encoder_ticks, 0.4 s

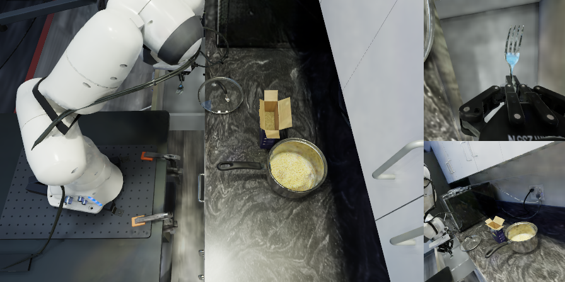R joints 24 47 36 -121 -64 146 27, 236 478 -44, 7 -3 -100, -98 16 -8, 7. Camera 334 -343 938, 1 47 -88, 100 -3 0
2324,2584,2454,670,1322,3709,2360,7

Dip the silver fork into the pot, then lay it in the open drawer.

2426,2776,2366,846,1271,3738,2383,0
